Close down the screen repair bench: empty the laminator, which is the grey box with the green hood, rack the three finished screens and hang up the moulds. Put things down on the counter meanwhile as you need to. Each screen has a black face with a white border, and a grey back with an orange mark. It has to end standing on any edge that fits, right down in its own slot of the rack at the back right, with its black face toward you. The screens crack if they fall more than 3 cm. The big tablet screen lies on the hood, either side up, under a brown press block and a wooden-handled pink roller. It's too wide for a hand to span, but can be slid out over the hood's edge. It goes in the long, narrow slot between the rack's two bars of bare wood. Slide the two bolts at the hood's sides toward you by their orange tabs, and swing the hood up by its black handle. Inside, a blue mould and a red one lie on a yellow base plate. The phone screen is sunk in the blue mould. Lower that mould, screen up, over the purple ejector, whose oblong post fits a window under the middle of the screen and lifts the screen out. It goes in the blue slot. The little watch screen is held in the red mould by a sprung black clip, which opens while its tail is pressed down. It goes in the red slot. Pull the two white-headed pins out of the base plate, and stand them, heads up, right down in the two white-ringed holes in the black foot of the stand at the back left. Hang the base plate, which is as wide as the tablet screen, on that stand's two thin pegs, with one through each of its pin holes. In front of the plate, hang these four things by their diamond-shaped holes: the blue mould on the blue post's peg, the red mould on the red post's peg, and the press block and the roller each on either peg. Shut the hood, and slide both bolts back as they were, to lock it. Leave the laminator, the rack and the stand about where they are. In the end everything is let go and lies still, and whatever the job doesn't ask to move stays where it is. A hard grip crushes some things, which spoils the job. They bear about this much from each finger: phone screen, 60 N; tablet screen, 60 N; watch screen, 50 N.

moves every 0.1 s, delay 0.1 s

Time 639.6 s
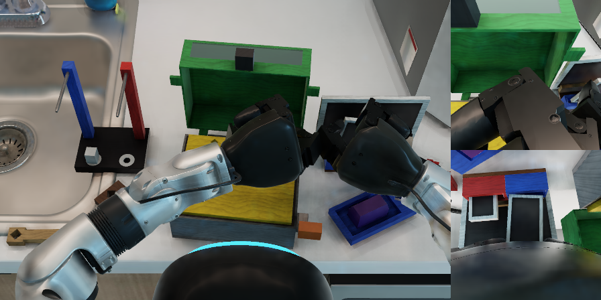C553 R543662382497552585400493501040e570650307 L514659380511567574599498487031e454650325

R497495500504499503490 L495508502498497502500
R497498501504499503490 L495508501498498502500
R497498501504499502490 L495508501499498502500
R499498501503499501490 L495507501499498502500
R500498502 L496507501499498502500
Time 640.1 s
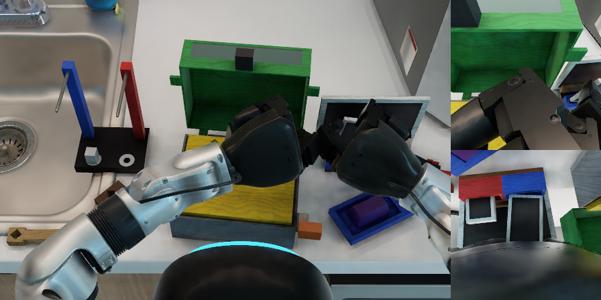C553 R543662383496550586401490501040e569651307 L514659380510567574599498488031e454650325

R499500502502499496490 L496507501498498502500
R497501501502500493490 L496507501
R497500500502500493490 L496506501
R497500500502500494490 L498503501
R497499500502499496490
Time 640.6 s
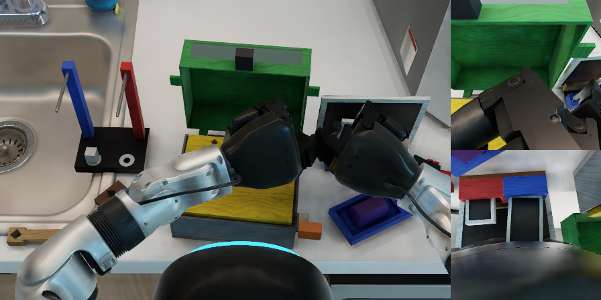C553 R542663383498550586400494501040e569651308 L513661380508568573599500490031e454650325

R497498500502499497490
R498498499
R498498499
R497498499
R498498499
R498498500
R497498499
R498498499
R498498500
R497498499
R498498499
R498498499
R498493499
R498489499
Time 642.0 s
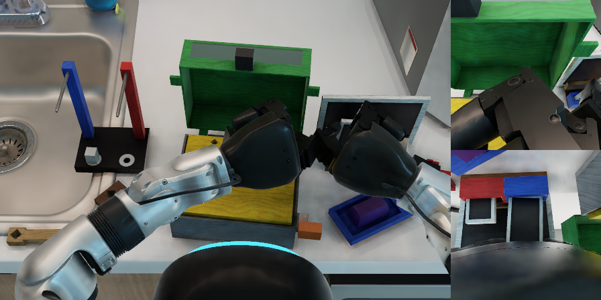C553 R542663383499550586400497501040e569651308 L513661380507568572599500490031e454650325

R498485499
R497481500
R498483499503499506490
R498485497503499512490 L498501501
R498486498504499511490 L498503501
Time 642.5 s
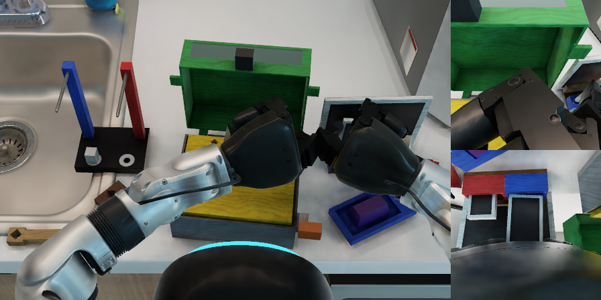C553 R543662382501553585400498502040e570649307 L514660380510567573599498489031e454650325

R497486499505498507490 L497504501
R496487500505498504490 L496506501499499502500
R496487500505498504490 L496506501499499503500
R496487500505498503490 L496506501499499503500
R496488500505498503490 L496507501498499503500
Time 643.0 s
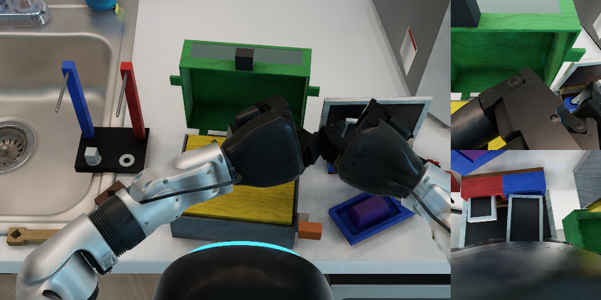C553 R543662382498553585400492503040e570650307 L514659380511567574599497488031e454650325

R496488500505498503490 L496507501498499503500
R496487500505498503490 L496507501499498503500
R496487500504498503490 L496507501499498502500
R496488500504498503490 L496506501499498502500
R496488500504498503490 L496507501498498502500
R496488500505498503490 L496507501498498503500
R496487500505498503490 L496507501498498503500
R494486501506497504490 L495507501498498503500
R492485503507496505490 L496507501498498502500
R493488504507496505490 L496507501498499502500
R494491503507497503490 L496507500
R495490502506497502490 L497507500
R497491503505498501490 L497507500498499502500
R498492503505498500490 L497507500498499502500
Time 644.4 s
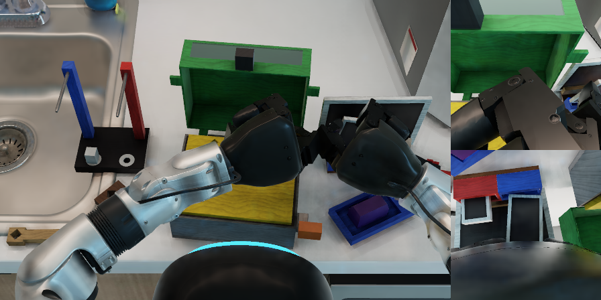C553 R542662383495550586401489500040e569651308 L514659380510566574599498489031e454650325

R497494503504499497490 L497507500498499502500
R496495502504499494490 L497507500498499502500
R495496501504500494490 L498507500
R495497500503500495490 L498506499
R495496500503499497490 L499505499
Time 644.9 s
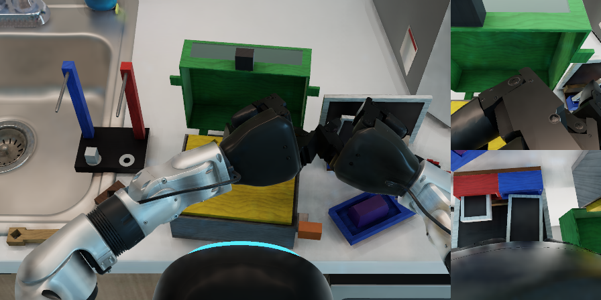C553 R542662383497549587400493500040e569651308 L513660381508567574600499490031e454650325

R495496499503498498490 L500504498
R496496499502498499490 L500504498
R496496499 L501503498
R496496500 L501503499
R496495500 L501503499
R496495500 L501503499
R496495500 L501503499
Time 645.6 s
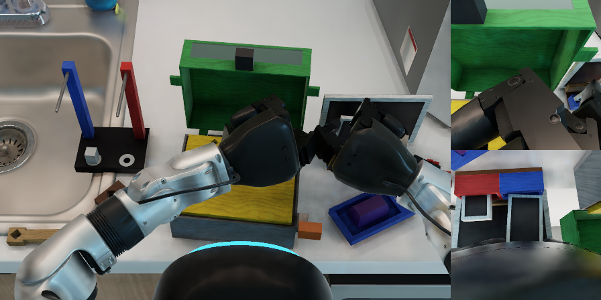C553 R542662383498549587400495500040e569651308 L513660381508568573600499491031e453650325

R496495500503498499490 L501503499
R496495500503498499490 L501503499
R496495500503499500490 L501503499
R496495499 L501503498
R496495499 L501503499
R496495499 L501502499
R496495500 L501503498
R496490499502498500490 L501503498
R496486499502498500490 L501502499
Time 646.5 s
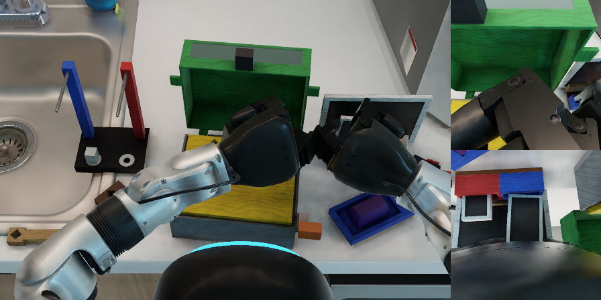C553 R542662383498549587400496501040e569651308 L513660381507568573600499491031e453650325

R496482499502498500490 L501502499
R495478499503498501490 L500503499
R496480498504498507490 L500503499
R496482497505498512490 L500504499
R496483498506498511490 L499506499
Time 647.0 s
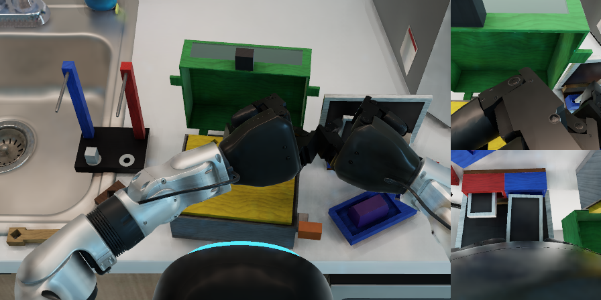C553 R543661382499552585400497501040e570649308 L513659380510567574599498489031e453650325

R495482500507497508490 L498506500498500503500
R495482501507497505490 L497507500498499503500
R495483500506497504490 L497508500498499503500
R494483500506497504490 L497509500498499503500
R494483500506497504490 L496509500498499503500
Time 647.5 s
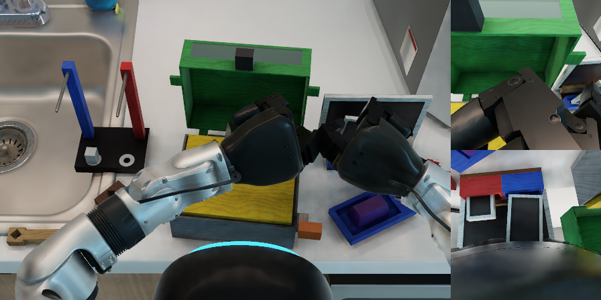C553 R543661382497552586400491502040e570650307 L514658380511566574599497488031e454650325

R494484500506497504490 L496509500498499503500
R494484500506497503490 L497509500497499503500
R494484500506497503490 L497509500497499503500
R494484500506497503490 L497510500497499503500
R494484500506497503490 L496509500498499503500
R494484500506497503490 L496509500498499503500
R494484500506497503490 L497509500498499503500
R493484502507497504490 L497509500497499503500
R492484503508496505490 L496509500497499503500
R494487504508496504490 L497510500497499503500
R494489504507497503490 L497509500498499503500
R494489503506497502490 L498509499498499503500
R497489503506498501490 L498509499498500503500
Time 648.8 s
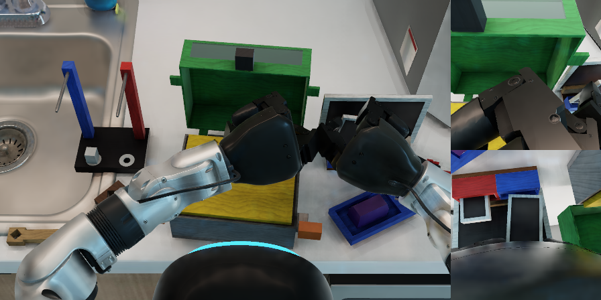C553 R542662383493550587401488500040e569651308 L513659381510566574599498489031e454650325

R498490503506498500490 L499508499498500502500
R497491502506499497490 L499508498498500502500
R495493502505499495490 L498508499498500502500
R494494501504499494490 L499508498498500502500
R494494501504499495490 L500507498
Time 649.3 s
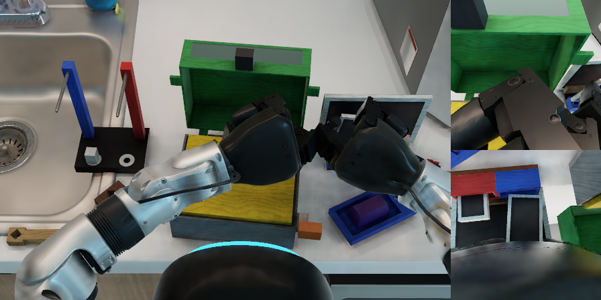C553 R542662384494548588400491498040e568651309 L513659381508567574600498490031e454650325

R495494500504499497490 L500506498
R495493500504499499490 L501504498
R495493500503498499490 L501504498
R495493500503498500490 L502504498
R495493500503498500490 L502504498
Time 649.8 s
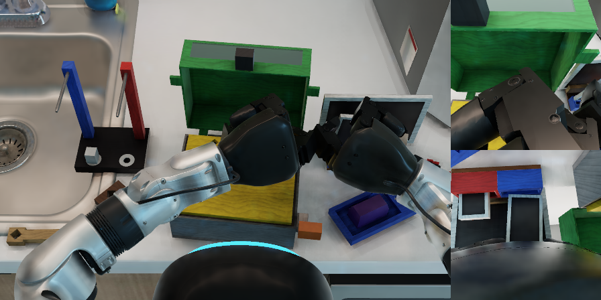C553 R542662384496548588400494499040e568651309 L512660381507567574600499491031e453650325

R495493500503498500490 L501504498
R495493500503498500490 L502504498
R495493500503498500490 L502504498
R495493500503498500490 L501504498
R495493500503498500490 L501504498
R495493500503498500490 L501504498
R495493500503498500490 L501504498
R495493500503498500490 L502503498
R495488500503498500490 L502504498
R495484499503498500490 L501504498
R495480499503498500490 L501503498
R495476499504498501490 L501504498
R495478499505498507490 L501505498
R496480497505498513490 L500506498
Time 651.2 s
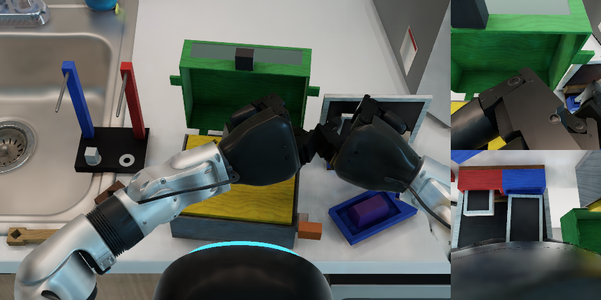C553 R542661383498550586400498499040e569649308 L513659381509566574599498490031e453650325

R496481498506498512490 L499507498498500503500
R495480499507497508490 L499508499498500503500
R494480501507497505490 L498509499497499503500
R494481501507497504490 L498510499497499503500
R494481500507497504490 L498510499497499503500
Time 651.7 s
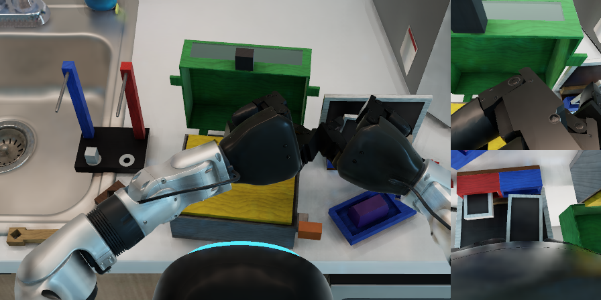C553 R543661383495551586400490500040e570650308 L514658380511565575599497489031e453650325

R494481500507497504490 L498510499497499503500
R494481500507497504490 L498510499497499503500
R494481500507497504490 L498510499497499503500
R494481500507497504490 L498510499497499503500
R494481500507497504490 L497510499497499503500
R494481500507497504490 L497510499497500504500
R494482500507497504490 L498510499497500503500
R494482500507497504490 L498511499497499503500
R494482500506497504490 L497510500497499503500
R494482500506497504490 L497511499497499504500
R494483500506497504490 L495503497497499504500
R494483500506497504490 L493494496497499503500
R494483501506497503490 L484497495497500503500
R497484502506499502490 L477501497
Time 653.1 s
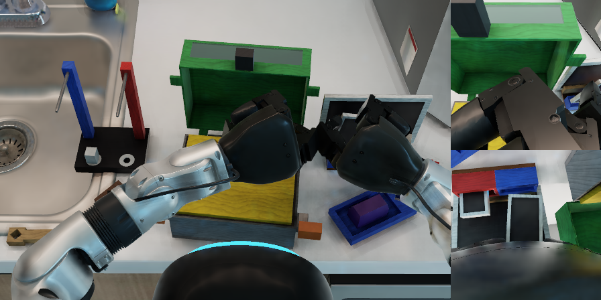C553 R541659382492549587401488497040e570650308 L513656380509566574599498489031e452649325

R501490502504501501490 L475506498
R507496502502503500490 L482507499
R508504502498504499490 L487500500
R507506502498503499490 L486499501
R506505501498503499490 L484500501
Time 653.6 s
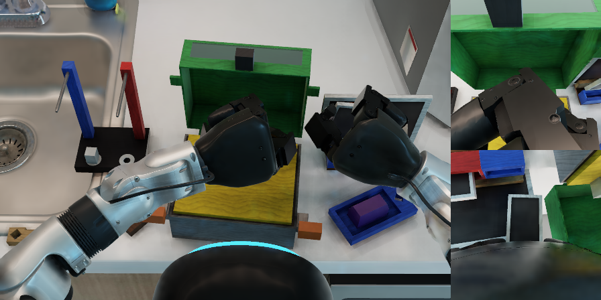C553 R539654383489543590401486494040e569650308 L505658379508568573599501489031e447649323

R504504500 L486499500
R501503500 L488499500
L488499500
L488500501
L488500501
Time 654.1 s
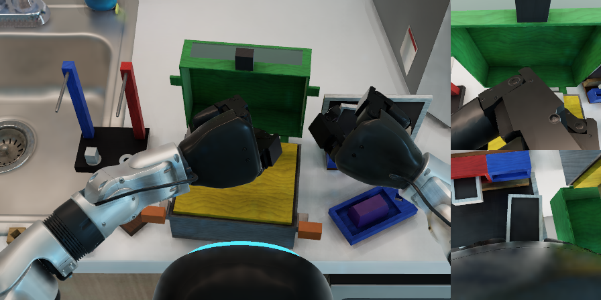C553 R541655383491545589401487497040e569650308 L501658379508568573599501488031e444648322

L491499501
L493499501
L495499501
L495499501
L495499501
L495499501
